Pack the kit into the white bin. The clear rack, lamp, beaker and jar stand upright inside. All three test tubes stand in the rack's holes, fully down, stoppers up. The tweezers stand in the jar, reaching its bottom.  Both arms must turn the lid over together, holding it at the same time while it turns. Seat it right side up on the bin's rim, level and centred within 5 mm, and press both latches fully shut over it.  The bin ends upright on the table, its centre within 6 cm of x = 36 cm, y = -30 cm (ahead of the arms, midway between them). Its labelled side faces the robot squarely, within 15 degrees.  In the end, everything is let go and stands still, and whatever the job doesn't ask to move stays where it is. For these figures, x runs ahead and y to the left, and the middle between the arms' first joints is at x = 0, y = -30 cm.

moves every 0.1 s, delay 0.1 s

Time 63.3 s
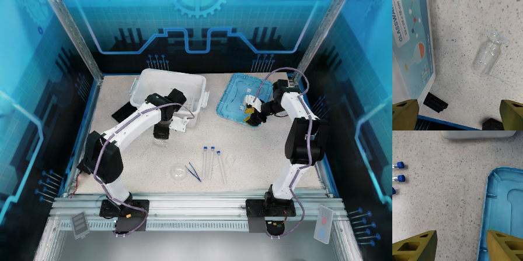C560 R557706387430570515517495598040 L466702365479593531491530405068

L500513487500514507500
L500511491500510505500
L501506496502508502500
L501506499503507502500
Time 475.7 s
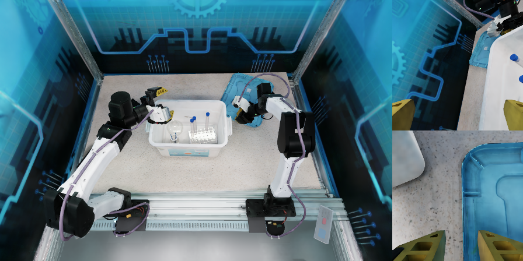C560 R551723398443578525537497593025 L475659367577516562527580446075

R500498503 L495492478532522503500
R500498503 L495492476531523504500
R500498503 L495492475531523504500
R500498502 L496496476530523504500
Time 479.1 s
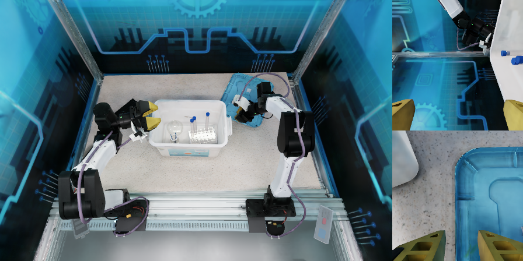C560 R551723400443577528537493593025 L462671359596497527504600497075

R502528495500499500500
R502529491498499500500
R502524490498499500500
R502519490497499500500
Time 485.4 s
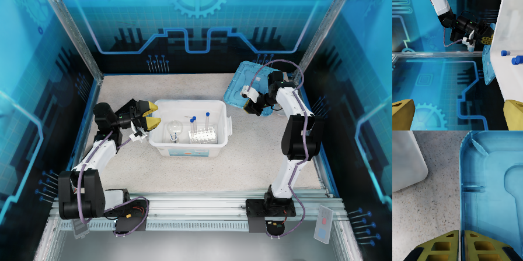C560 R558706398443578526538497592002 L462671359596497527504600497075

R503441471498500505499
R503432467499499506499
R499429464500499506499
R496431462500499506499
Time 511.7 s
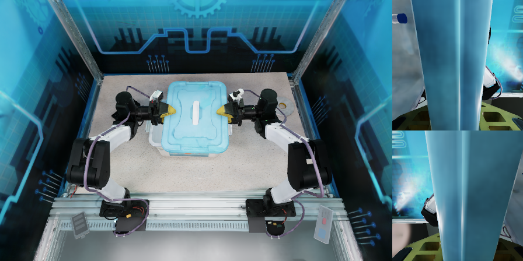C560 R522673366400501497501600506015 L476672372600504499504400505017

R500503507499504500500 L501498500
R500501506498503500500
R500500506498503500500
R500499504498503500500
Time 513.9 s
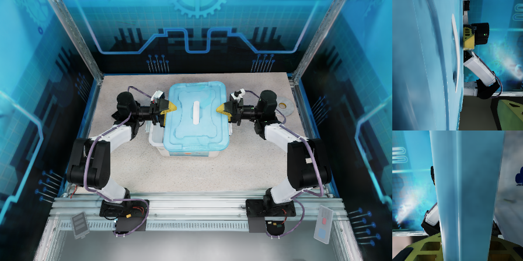C560 R522675370400502506502600502014 L478671371600504498504400505069

R500496491504494500500 L497499505
R500495491504494500500 L498499504
R500496492503495500500 L498499504
R500495493502495501500 L498499504
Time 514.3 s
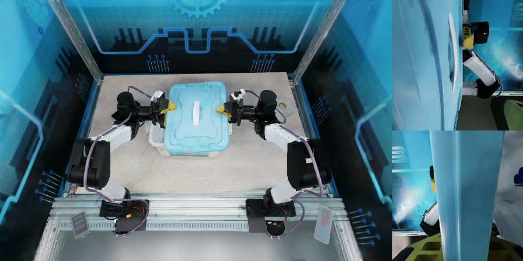C560 R522675370400502506502600504013 L478671371600504497504400505075

R500495493501495501500 L490499505500493499500
R500495493501495501500 L481499506500488499500
R500495493501495501500 L469500504500483500500
R500497494500496500500 L461501501499479500500
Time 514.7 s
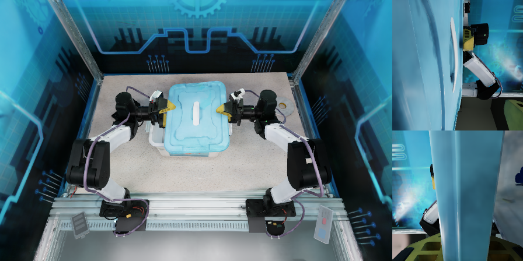C560 R522675369400502504502600505013 L475671372600504501504400505075

R500498498 L459509500499478501500
L459519500498478502500
R500501503 L466515504498479506500
R500501504501503500500 L473508505497480509500
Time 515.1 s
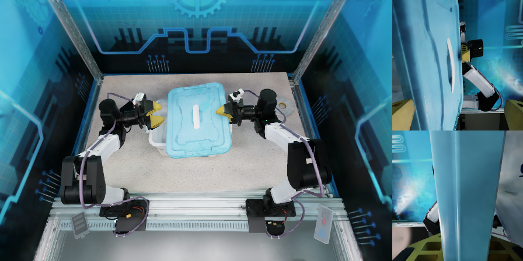C560 R522674367400502499502600503013 L461669370598504521504400499075

R500498504503503501500 L487501506495482513500
R500497504504503501504 L494496509495481516500
R500498504504503501500 L502498507494482520500
R500500503503503500500 L508505503493483523500
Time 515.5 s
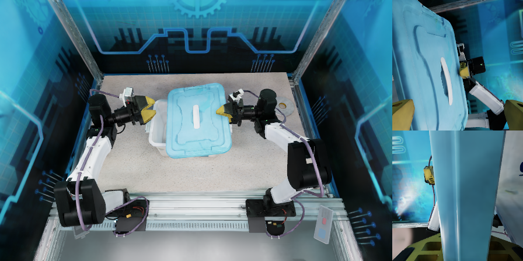C560 R522674367400501499501600503013 L456659371591512540517402490075

R500501503 L513513500491485525494
R500502502 L512518500491485527494
L512521502492485528488
L510522503493485529488
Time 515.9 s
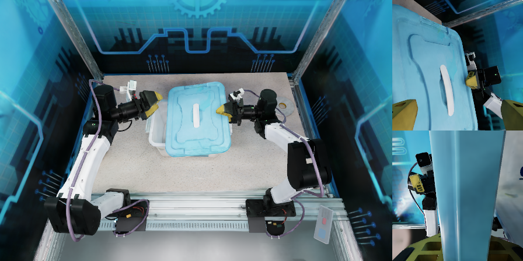C560 R522674368400501501501600504013 L464651370581529551539409489068

L510521504494484529488
L509522507495484530488
L508525510495482530488
L507527512496481531489
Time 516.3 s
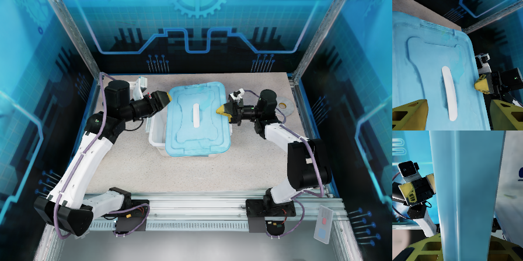C560 R522674368400501502502600505013 L472646367567544559561421489049

L506526511497480531494
L506523511499480531500
L505521510500480531500
L504521509501480531500
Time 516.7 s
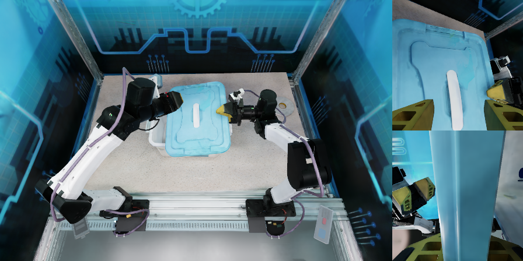C560 R522674368400501502502600506013 L481645367548556568579439494041

L504522507500482530500
L504522505500484528500
L505521504501485527500
L506520503502485526500
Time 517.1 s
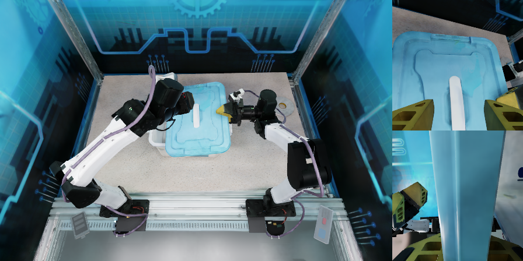C560 R522674368400502502502600505013 L489644367527561575592460499041

L511524503501488523500
L513527503500490519500
L507528503498492514500
L507528504498494509500
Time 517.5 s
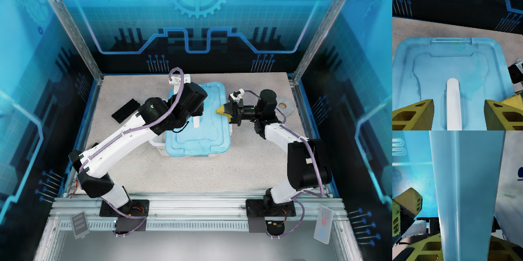C560 R522675368400502502502600505013 L497646367514561578597475502041

L507526504498496505500
L510526504498497504500
L511527504497497504500
L509531504496497505500
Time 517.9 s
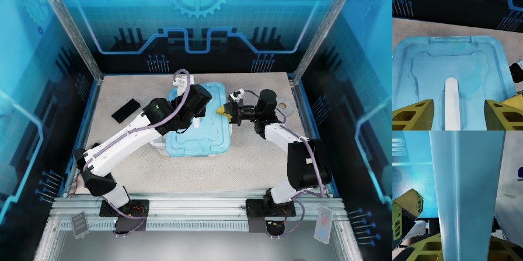C560 R522675368400502502502600505013 L498646367513561578597477502041

L507534504496497506500
L505535503495497506500
L504537502495497506500
L503537501495497506500
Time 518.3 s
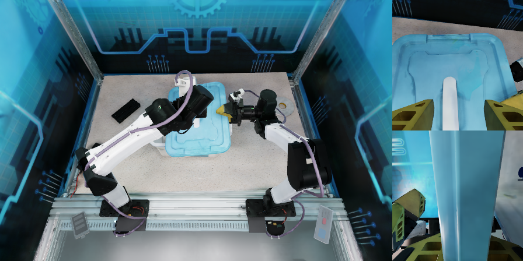C560 R522674368400502502502600505013 L499648367513561578597478502041

L503537501495497506500
L503532501495497505500
L503527501496497504500
L503526501496497504500
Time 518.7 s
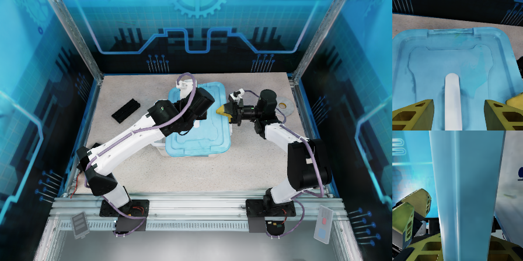C560 R522674368400502502502600505013 L499651367511563577598480502041

L503526501496497504500
L503526501496497504500
L503526501496497504500
L503524501496497504500
L502518501497498503500
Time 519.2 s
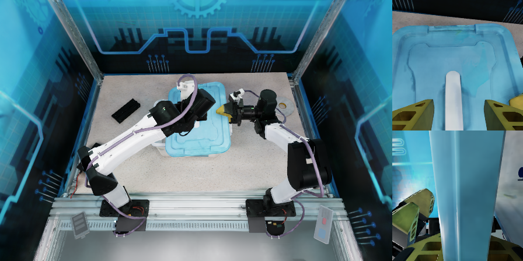C560 R522674368400502502502600505013 L500654367510564576598481503041

L500509501
L498502500
L498498500
L498498500
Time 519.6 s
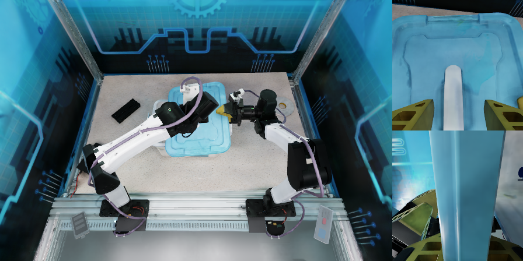C560 R522674368400502502502600505013 L500658368508566575598483505041

L498498500
L498498500
L499499500
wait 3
L503504502502499497500
L507508505503498494500
L508517506503498494500
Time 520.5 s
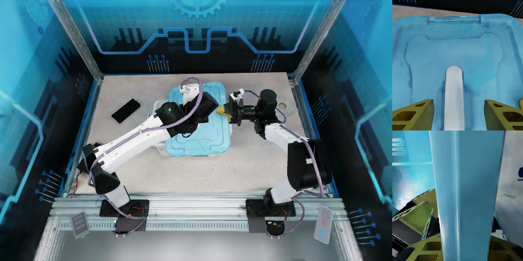C560 R522674368400502502502600505013 L500660368507566575598483506041

L507515505503498493500
L506507504503499493500
L504501504503499493500
L503498503503500494500
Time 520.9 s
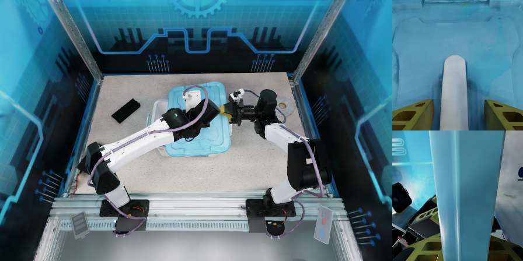C560 R522674368400502502502600505013 L502668369506566575598484507041

L501500503503500495500
L500498501502500496500
L499501499501501497500
L498503498499501498500
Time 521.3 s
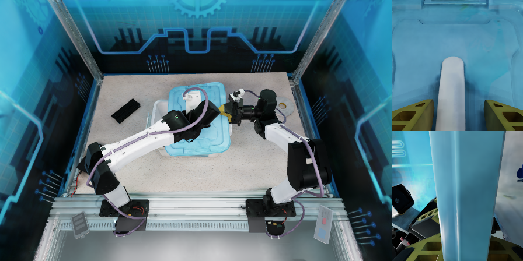C560 R522675368400502503502600504013 L502669370506564576598482508041

L497506497498501499500
R500498499 L497506497
R500498499 L497508496497502501500
R500498498 L496509495497501502500
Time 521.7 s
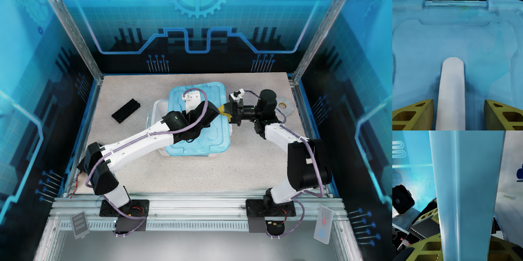C560 R522675368400502503502600504013 L502669370507563577598481508041

R500498498 L496509495497501502500
R500498499 L495509495496501502500
L495509496496502502500
R500499499 L496509495496502502500
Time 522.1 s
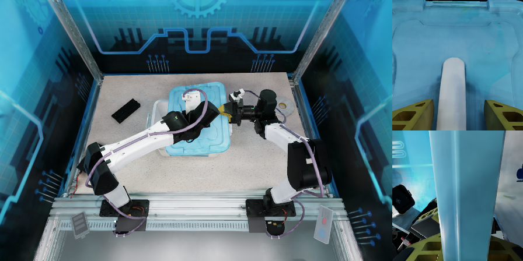C560 R522675368400502503502600504013 L502669370506563577598481508041

R500499499 L496509495496502502500
L496509495496502501500
R500499499 L496509495496502502492
L497509496496502502492
L499508497496502502484
L500507497497501501484
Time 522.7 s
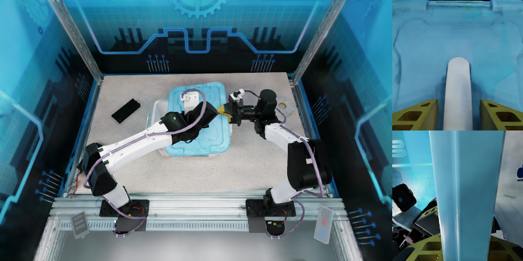C560 R522675368400502502502600504013 L500670370506563577598481508030

L502507497497502501484
L502506498498501501485
L502506498498501501492
L501506498498501501492
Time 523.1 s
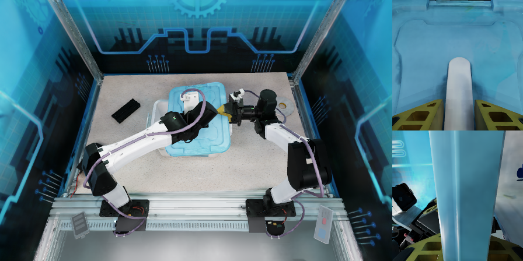C560 R522675368400502502502600504013 L500670370506564577598481508024

L501505498498501501492
L501505498
L501505498
L501505498
L501505498
L501505498
L501505498
L501505498
L501505498
L501505498
L501505498
L501505498
L501505498
R500499500501499500540 L501505498
R500499500501500500540 L501505498
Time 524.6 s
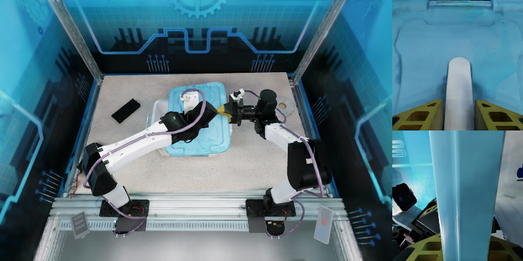C560 R522674368400502502502600505020 L500670370506564576598481508024

R500501501498501500540
R500504504495503499524 L501494503
R500505504494503499516 L501493504503499500490
R500506504494503499505 L500490505504499500490
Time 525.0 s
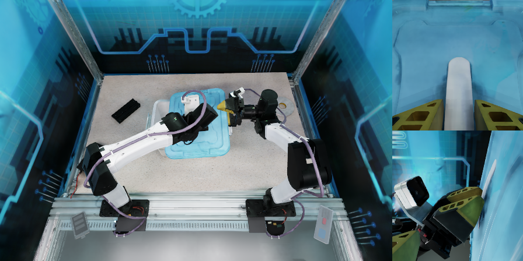C560 R522673367400500499500599510073 L501674368507569572598483507024

R500506504494502499500 L500488505505499499490
R500506504494502499500 L500488505505499499490
R500506503494502499500 L500489505505499499490
R508505505495507499500 L500489505504498498490
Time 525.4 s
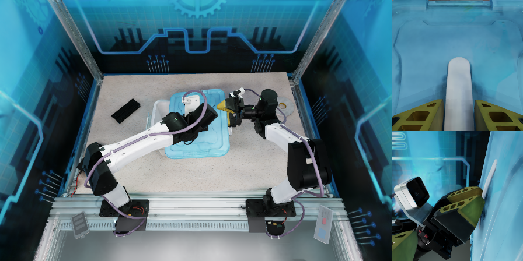C560 R522673367400501500501600509075 L501674368507569572599484506024

R517504505496511500500 L500489505504497498490
R529504502497516500500 L501489505504497497490
R538507498497519500500 L501491504503498497490
R539505494500517500500 L505492503502502497490
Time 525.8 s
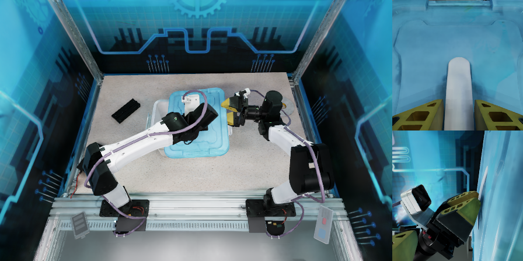C560 R528673368401501511502600506075 L500674369505568574599485507024

R537503491502514500500 L511493501502506497490
R537506494506514500500 L514492500501513499490
R538510496509514500500 L516491499501520499490
R533523502507516501500 L515489498501526499490
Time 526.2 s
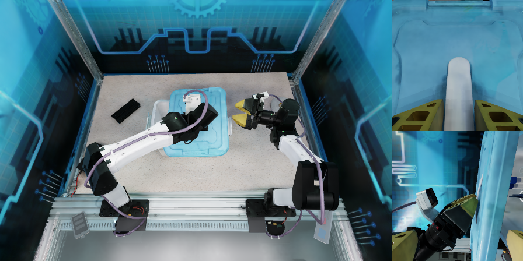C560 R540671367404500529503599511075 L502673369507567574599487502024

R529532507505518501500 L511488498501528498490
R518528506503514501500 L507487496501524497490
R514529506500511501500 L506484494502526496490
R511530505497509501500 L506483493502529496490
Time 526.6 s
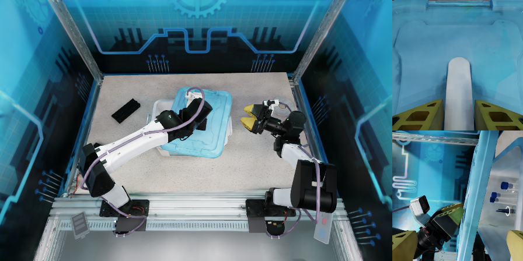C560 R548678368410498544505599514075 L503673369519568570598491482024

R511532504496509501500 L504484493502532496490
R510531503497509501500 L504483493503534496490
R510527503499509501500 L507483491504535495490
R510525503500509500500 L509484489505537495490
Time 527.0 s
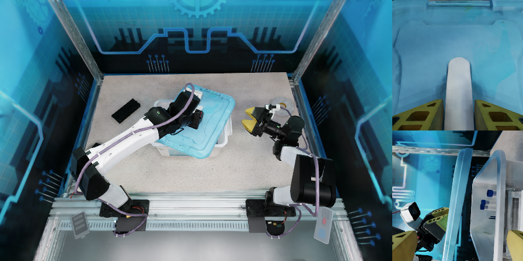C560 R551684369414498551505599511075 L501671370533570564591494460024

R510524503500509500500 L509484487505538494490
R510523503501509500500 L509484486505538493490
R509528501498508500500 L508483485505538493490
R509530499496507501500 L508484483506539492490
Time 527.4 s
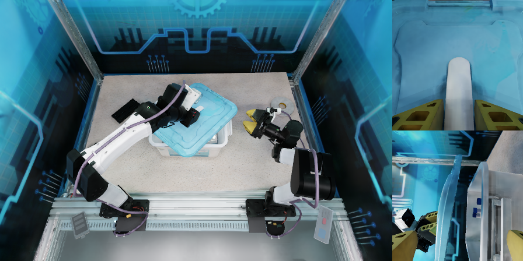C560 R553690371418498557505599510075 L499671370547571553577495437024

R505526496495504501500 L507485480505539492490
R502522494495501501500 L506487479505540493490
R500515493496500500500 L505490478504539493490
R500513493497500500500 L505491480504539493490
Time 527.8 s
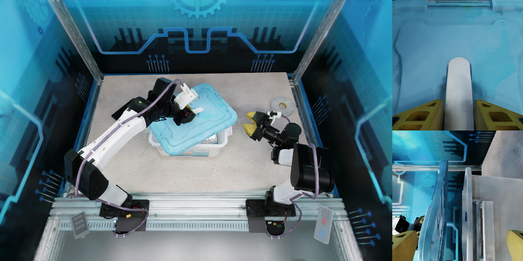C560 R554694371420500560505600506075 L497670369561569539556498417024

R500512493497500500500 L505493484504537492490
R500512493497500500500 L504495486503535492490
R500513493497500500500 L503496486502532492490
R500513493497500500500 L503496487501530491490
